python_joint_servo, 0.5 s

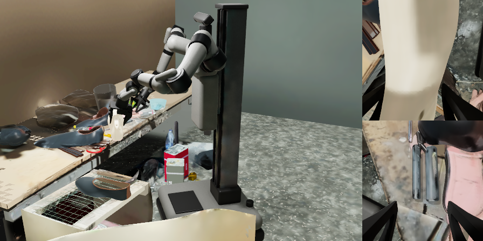R joints -20 101 -69 -101 60 -25 -16, 329 -427 72, 62 30 -73, 44 -90 0, 59. L joints -52 39 -68 -122 0 63 -42, 464 21 166, 24 -20 -95, -97 0 -25, 61. Torso joints 418. Base. Camera 588 1745 796, -23 -91 -34, -97 24 0
right.servo_j([-0.344, 1.762, -1.213, -1.768, 1.047, -0.430, -0.284])
right.gripper.move(0.059)
left.servo_j([-0.908, 0.687, -1.182, -2.131, 0.004, 1.105, -0.726])
left.gripper.move(0.061)
torso.move(0.418)
base.move(0.000, 0.000, 0.000)

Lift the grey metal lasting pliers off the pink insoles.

right.servo_j([-0.340, 1.722, -1.194, -1.743, 1.039, -0.418, -0.266])
right.gripper.move(0.061)
left.gripper.move(0.021)
